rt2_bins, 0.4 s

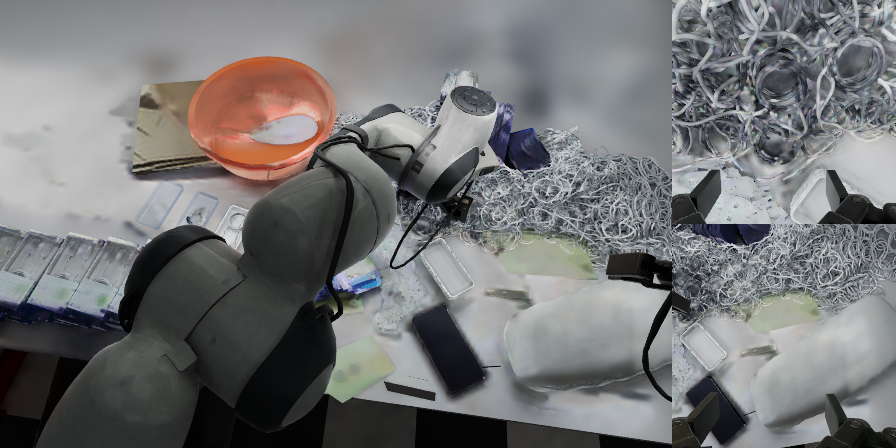R 399 -360 345, 33 -6 -94, -17 -99 0, 88. L 624 -114 70, 0 -1 -100, -35 -94 1, 88. Camera 152 30 898, 46 6 -89, 12 -99 0

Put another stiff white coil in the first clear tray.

0 128 128 128 128 128 128 1 128 128 128 128 128 128 0
